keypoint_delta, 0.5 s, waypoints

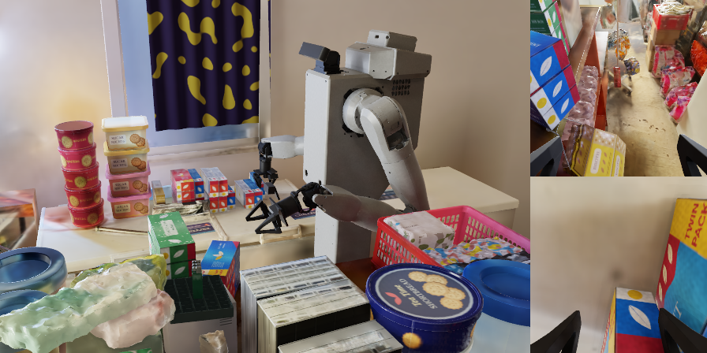R 0 953 2448, -1 100 0, -91 -1 -42, 62. L -35 697 1475, -89 35 -31, -33 0 94, 89. Camera 820, 0 34 94, 100 0 0

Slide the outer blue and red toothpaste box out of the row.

R493499516505500504496501500 L498499502
